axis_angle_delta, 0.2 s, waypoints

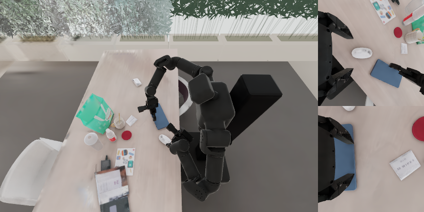R 379 -187 7, 2 1 -100, 36 -93 0, 108. L 209 73 86, 35 -24 -90, -57 -82 0, 108. Camera 280 528 1220, 3 -57 -82, -100 -5 0

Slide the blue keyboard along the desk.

right position: 1.9 0.6 -0.1; rotation: -0.26 0.00 0.97 2.0
left position: 0.0 0.0 0.0; rotation: -0.30 0.32 0.90 0.1
